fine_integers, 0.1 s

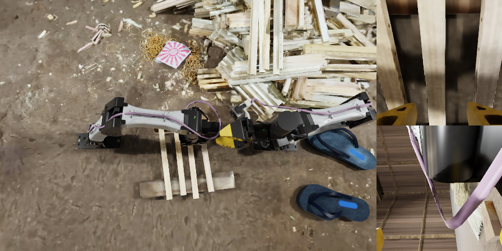R -57 -105 356, -14 99 -1, 0 -1 -100, 91. L -12 -19 104, 0 -1 -100, 13 -99 1, 41. Camera -221 -3 1031, 28 0 -96, 1 -100 0
-5717,-10540,35553,-15752,-1029,1108,9141,-1199,-1904,10437,31289,2101,-33,4091

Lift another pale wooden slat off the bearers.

-5716,-10543,35542,-15753,-1032,1112,9192,-1218,-1150,10212,31657,2119,178,4128
